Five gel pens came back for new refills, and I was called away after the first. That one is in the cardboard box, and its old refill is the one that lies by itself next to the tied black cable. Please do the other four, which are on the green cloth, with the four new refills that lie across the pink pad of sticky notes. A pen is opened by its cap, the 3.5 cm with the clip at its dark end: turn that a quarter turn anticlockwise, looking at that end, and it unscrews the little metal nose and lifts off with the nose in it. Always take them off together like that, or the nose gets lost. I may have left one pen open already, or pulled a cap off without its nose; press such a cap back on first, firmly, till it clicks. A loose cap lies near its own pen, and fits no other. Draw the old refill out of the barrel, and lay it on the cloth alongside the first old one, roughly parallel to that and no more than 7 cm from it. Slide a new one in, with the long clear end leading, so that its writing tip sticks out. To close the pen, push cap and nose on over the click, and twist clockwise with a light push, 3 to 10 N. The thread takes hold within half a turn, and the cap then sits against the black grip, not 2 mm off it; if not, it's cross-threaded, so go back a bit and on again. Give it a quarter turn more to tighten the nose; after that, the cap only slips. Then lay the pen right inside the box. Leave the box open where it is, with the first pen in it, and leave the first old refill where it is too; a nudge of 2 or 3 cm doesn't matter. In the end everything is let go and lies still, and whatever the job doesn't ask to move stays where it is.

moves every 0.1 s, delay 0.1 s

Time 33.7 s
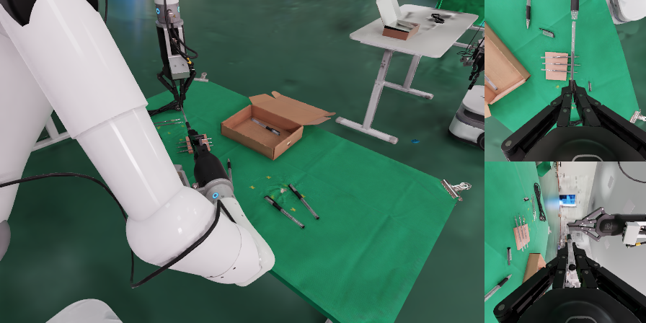C539 R465620433466500594500400500008e476579316 L452621470500600500405500469002e404504482

R499500505493500522493
R499500505486500545493
R499499505484500552493
R499499505484500552493
R500499503491500528493
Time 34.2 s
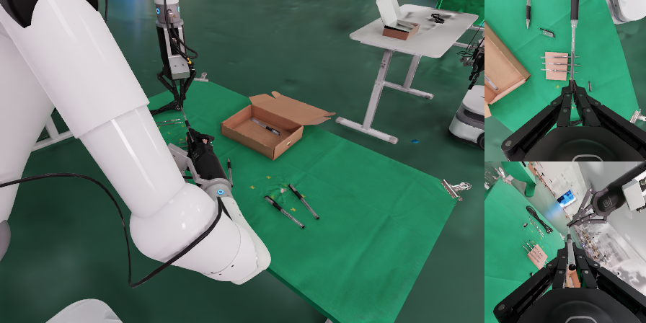C539 R464620435467498594560422519008e476580318 L452621470500600500405500469002e404504482

R500499501498500505493
hold
hold
hold
hold
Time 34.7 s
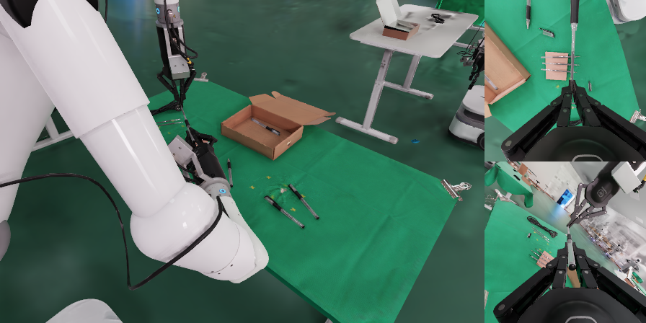C539 R464620435467498595571433523008e476580319 L452621470500600500405500469002e404504482

R498500510506500484493
R494500520511500468493
R489499532513500462493
R488499537513500459493
R489500533511500465493
R492500525509500472493 Le501494498
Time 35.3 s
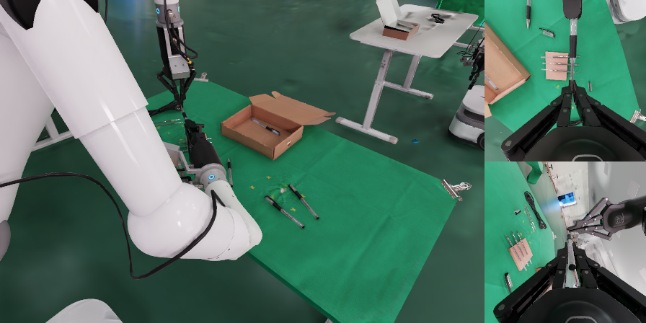C539 R460620449466500594513401504008e474582321 L452621470500600500405500469002e404504482

R495500514505500485493 L500500500500500500517e501494498
R498499505501500497493 L501498500500500500517
L500499499500500500513
hold
hold
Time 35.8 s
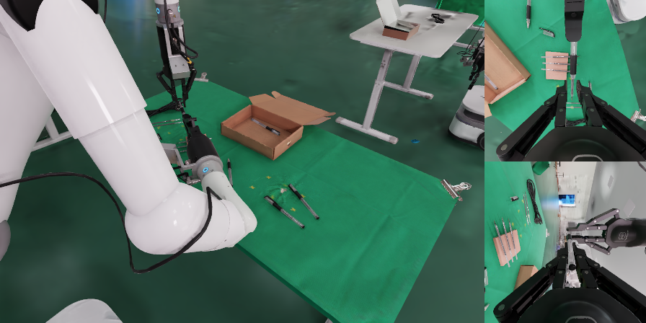C539 R459619453466500594501400500008e473583323 L452620470500600500405500469017e404502481

hold
hold
R504501490 L499493504
R507501479 L498486508
R515501458 L487495521495497499508
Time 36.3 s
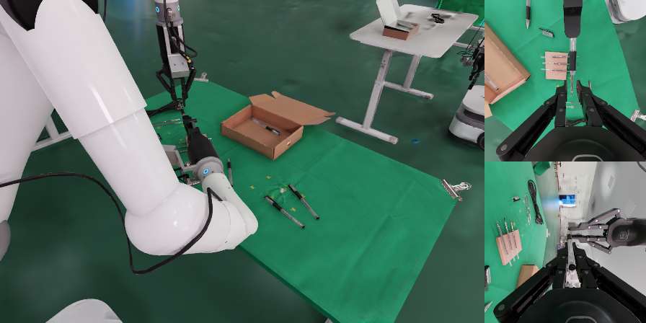C539 R459620450466500594500400500008e473583322 L451619471500600500405500470017e402503482

R520500442 L476506529490494498508
R518501451 L461530530487490499506
R512499468 L456547521486490499500
R506498486 L453556516486490499500
R503498496 L453557515487490497500
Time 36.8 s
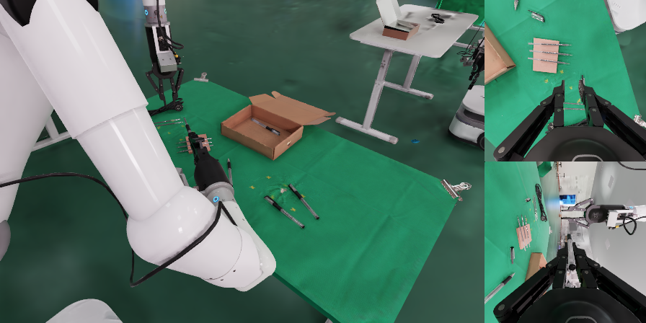C539 R466621430466501594501400501008e476579316 L438629483504598483407498464025e387513489

R501497501 L461555512490490496500
R501498501 L466553510492490495500
L481539503495494496500
L489528499497495498500
L500512496498498498500
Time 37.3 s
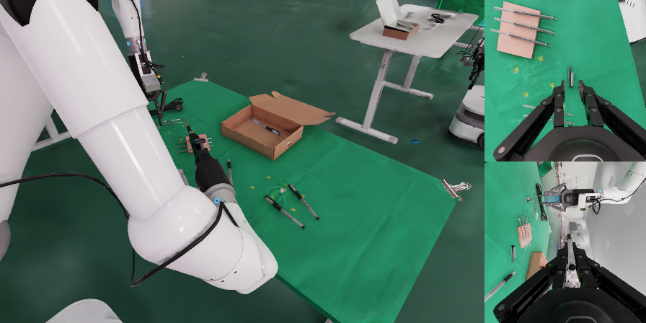C539 R466621429466500594501400501008e476579316 L424652488514595471411499454026e372530491

L499505498
hold
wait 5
L499505502
L499511503
L500516501
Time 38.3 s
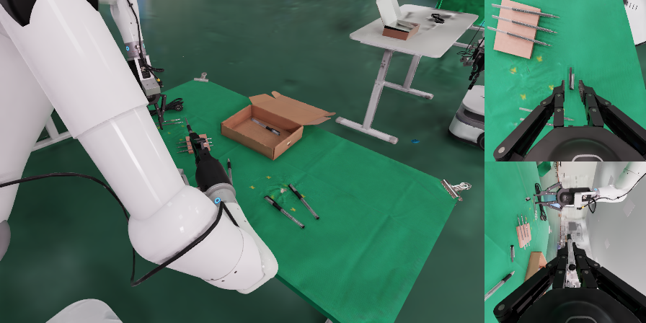C539 R466620429466500594501400500008e477579316 L423656489516594470412500452026e372534490

L502518498
L501515497
L500511497
L501505498499500500474
L501502499499500500474
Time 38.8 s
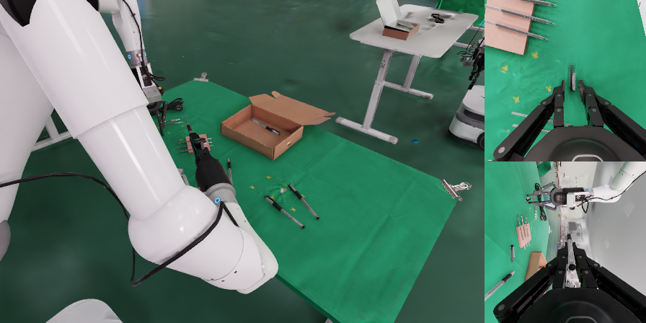C539 R466620429466500594501400500008e477579317 L424662489516594470412500452015e374538489

L501500498500500500485
L501500497500500500491
L500500499500501500491
L498501502500500500491
L503481497500501500491
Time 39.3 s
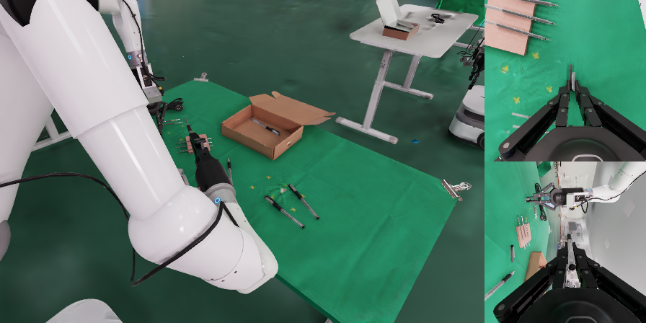C539 R466620429466500594501400500008e477579317 L424662489516594470412500452010e375536489

L506461495
L521452491500505499491
L531456487499507500491
L541458478499508500491
L544458475500508499491
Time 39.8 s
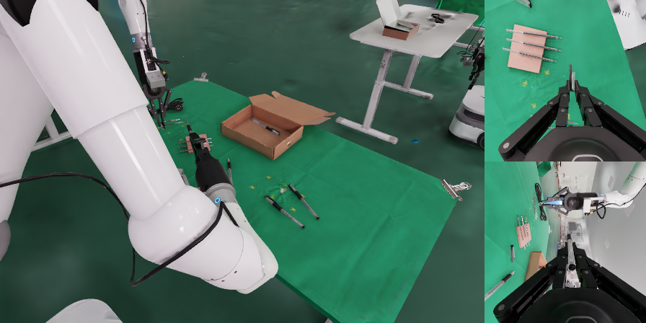C539 R466620429466500594501400500008e477579317 L432645483514593467410498456010e379528490

L543458474501510498491
L542458476502510499491
R498500505 L535461477502507499491
R496500510e503499502 L528464479502505498491
R496501511501500499493e503499502 L514475487501503499491
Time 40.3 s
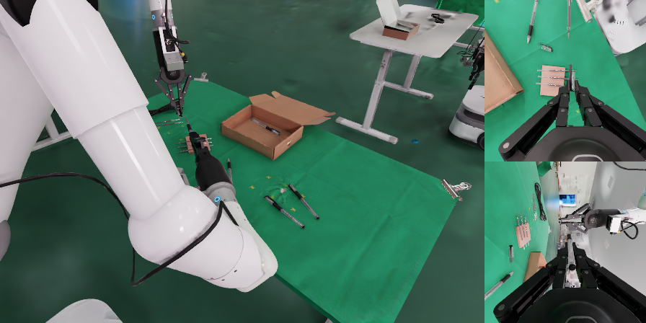C539 R466620431466500594500400500008e477579317 L450626471510594467405499467010e393518488

R497502509 L507483493
R499501505 L502492497
R499500502 L502496498e500493499
L501499499e501494499
L502499500
